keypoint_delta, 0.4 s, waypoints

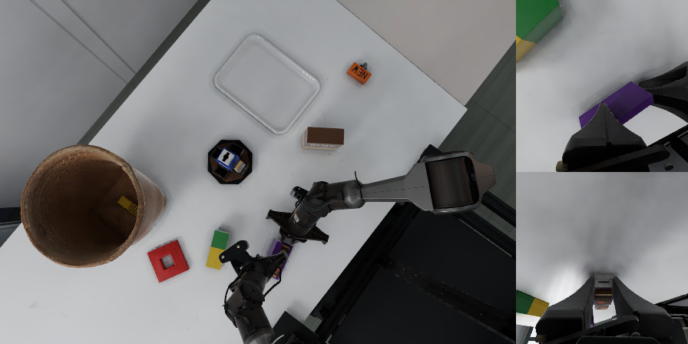R 86 921 -110, -22 86 -47, 91 1 -41, 23. L 13 890 -168, 18 97 18, 80 -25 54, 0. Camera 938, 0 100 7, 100 0 0

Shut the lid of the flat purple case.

R500499500521501493478501512 L526498490503499497503499496
